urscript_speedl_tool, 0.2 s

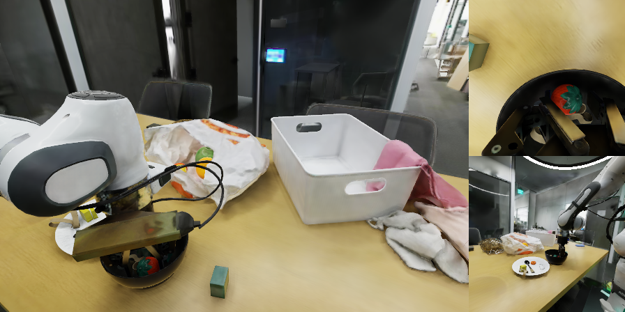R -182 424 337, 0 100 0, -96 0 -27, 56. Camera 457, -1 47 88, 100 2 0

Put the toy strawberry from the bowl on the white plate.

speedl(in_tool([0.002, 0.000, -0.001, 0.00, 0.00, 0.00]), a=5)
rq_move(95)
